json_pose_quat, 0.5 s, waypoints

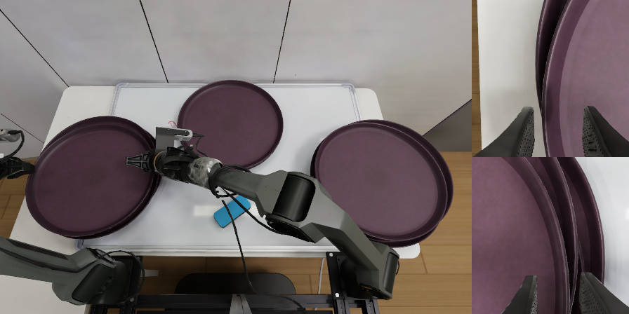R 300 228 94, 39 49 -78, 14 -87 -47, 25. L 272 576 115, 33 -13 -94, -1 -99 13, 28. Camera -1 -2 761, 42 -1 -91, -2 -100 0
{"right": {"position": [0.300, 0.228, 0.094], "rotation": [0.254, -0.943, -0.017, -0.213], "gripper": 0.025}, "left": {"position": [0.272, 0.576, 0.115], "rotation": [0.065, 0.984, 0.004, 0.167], "gripper": 0.028}}

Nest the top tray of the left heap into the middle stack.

{"right": {"position": [0.304, 0.236, 0.071], "rotation": [0.256, -0.943, -0.016, -0.213], "gripper": 0.024}, "left": {"position": [0.276, 0.575, 0.088], "rotation": [0.061, 0.983, 0.007, 0.170]}}
